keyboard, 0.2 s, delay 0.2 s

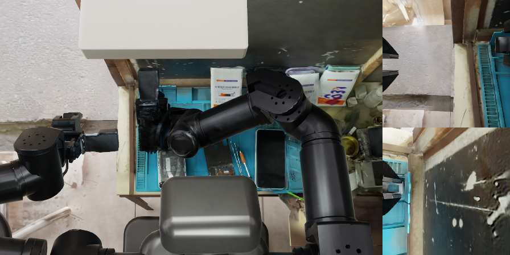R -100 1258 364, -1 80 61, 100 0 2, 14. L -290 1194 283, 0 86 51, 0 51 -86, 16. Camera 1302, 0 98 22, 100 0 0

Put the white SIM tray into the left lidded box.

R> s1 x14
